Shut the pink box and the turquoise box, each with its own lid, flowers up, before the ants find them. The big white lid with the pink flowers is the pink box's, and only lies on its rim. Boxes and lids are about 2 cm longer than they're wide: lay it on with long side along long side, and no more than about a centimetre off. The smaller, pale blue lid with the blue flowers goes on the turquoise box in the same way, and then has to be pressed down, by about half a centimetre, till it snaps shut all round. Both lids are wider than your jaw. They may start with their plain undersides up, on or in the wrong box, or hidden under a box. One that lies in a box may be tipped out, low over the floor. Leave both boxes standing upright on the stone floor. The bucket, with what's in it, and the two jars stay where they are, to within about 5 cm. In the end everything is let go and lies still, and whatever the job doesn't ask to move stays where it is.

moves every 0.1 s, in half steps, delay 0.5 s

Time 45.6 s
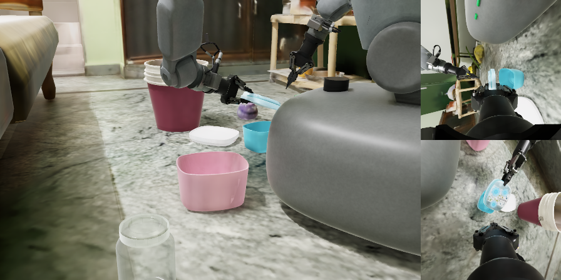C518 R565562579460590514423458547000e672446584 L535565555576537554472593477024e486462462

R501496501 L511504508e514508520
R500496503 L509504506501502499490
hold
hold
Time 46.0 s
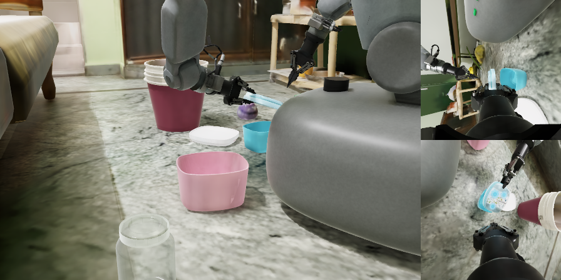C518 R567562580460591515422459547000e673446584 L537566558577535554473594479024e488464465

hold
hold
hold
hold
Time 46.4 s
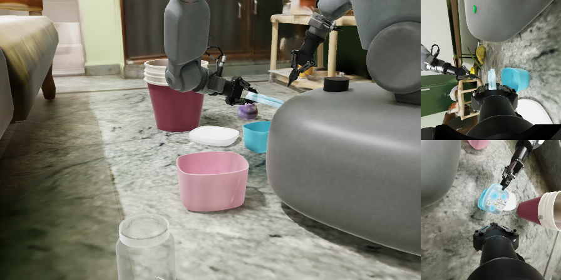C518 R567562580460591515422458547000e674446583 L539566559578533554474594480024e490465467

hold
L499518496499502501490
L499532493
L496536493
L493522496
L494518500
L497516500
L500520497
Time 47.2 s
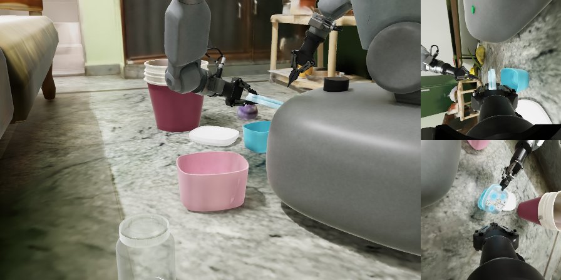C518 R567562580460591514422458547000e674446583 L539569558578533552473594480024e491467468

L496514499499502501490
L496512501
L497512503
L499516499
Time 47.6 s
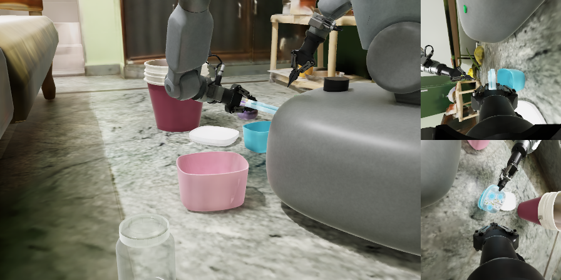C518 R567562580460591514422458547000e674446583 L539573558578533552473594480024e494471469

L499512499
L496506501
hold
hold
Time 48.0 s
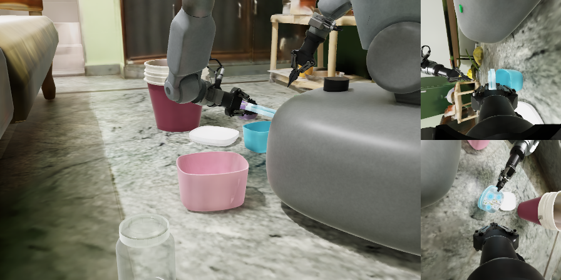C518 R567562580460591514422458547000e674446583 L539576558579534552473594480024e497474470

hold
hold
L500512500492500511533
L500524500483500523533
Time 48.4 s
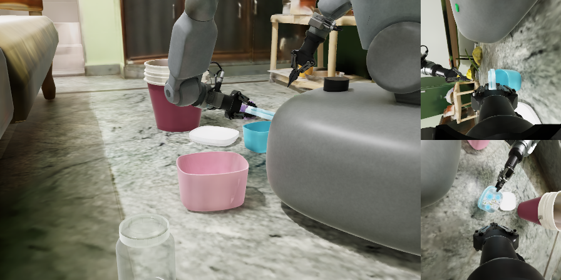C518 R567562580460591514422458547000e674446583 L538577558578534552472594480024e499475471

L491514492489500517527
L486500486496500507509
L474504478
L469498483
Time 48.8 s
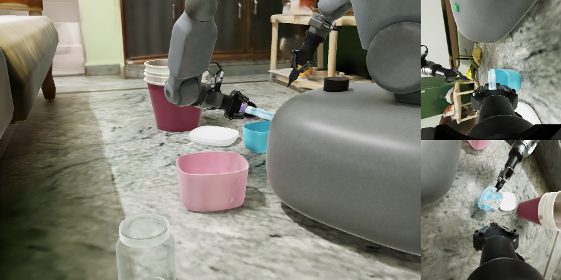C518 R567562580460591514422458547000e674446583 L539579557577538551469592477028e497474470

L470468482
L467440482
L469414486
L483404486
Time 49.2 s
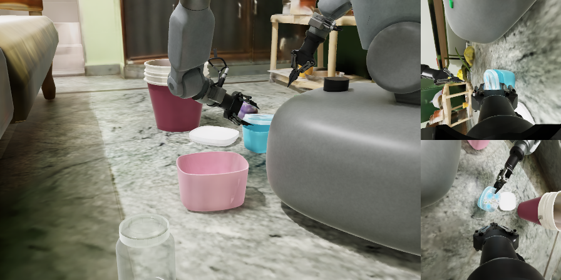C518 R567562580460591514422458547000e674446583 L536581555574548548461588472055e492468469

L496438490
L504476496
L508500494
hold
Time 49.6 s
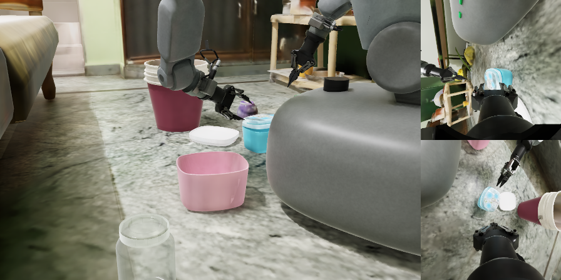C518 R567562580460591514422458547000e674446583 L529572552573548548461588472055e486460465

hold
hold
R480516483494502497500
R459530468487506493500
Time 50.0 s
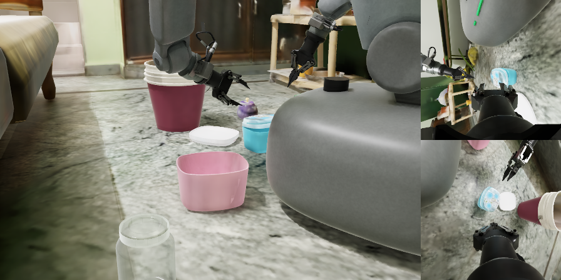C518 R567562580460591514422458547000e673447583 L528564551574548548461588472055e481453461

R442536454480506492500
R437534455482506493500
R439534460483508492500
R440536455482508493500
R439536457482506493500e433554494
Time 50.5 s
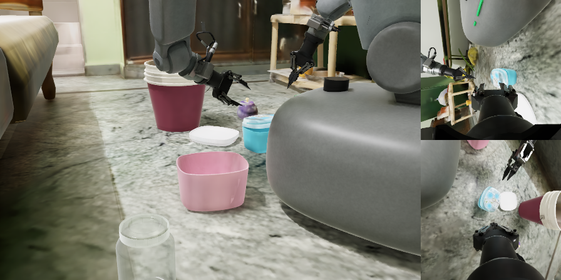C518 R564565578463592512422463551000e669450584 L528564550573548548461588472055e481453461

R443538458483506492500
R446534461483508492500
R460522472487504496500
R481526487
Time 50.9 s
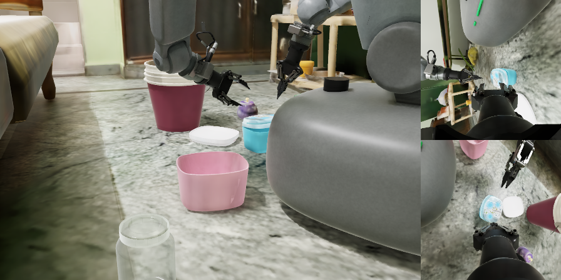C518 R554572569469595501424475559000e656459586 L528564550573548548461588472055e481453461

R496532493
R501526493
R500520494
R499520496
